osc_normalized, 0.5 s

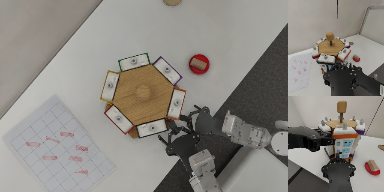R 578 -48 102, 88 40 -26, 42 -91 0, 0. L 593 -10 181, 86 -37 -34, -40 -92 0, 0. Camera 650 35 951, 6 -7 -100, -77 -64 0

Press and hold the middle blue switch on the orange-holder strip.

[0.039, 0.007, 0.004, 0.000, 0.000, 0.000, 1.00, 0.000, 0.000, -0.001, 0.000, 0.000, 0.000, 1.00]
